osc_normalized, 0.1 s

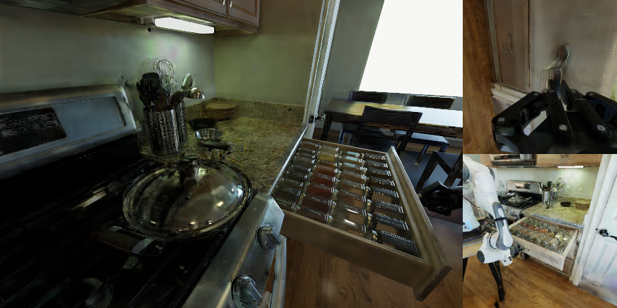R 362 -364 -121, 73 47 -49, 40 28 87, 14. Camera 196 483 358, 79 -42 -46, -47 -88 -1

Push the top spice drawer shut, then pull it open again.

[0.014, 0.000, 0.000, -0.003, -0.012, 0.005, 1.00]
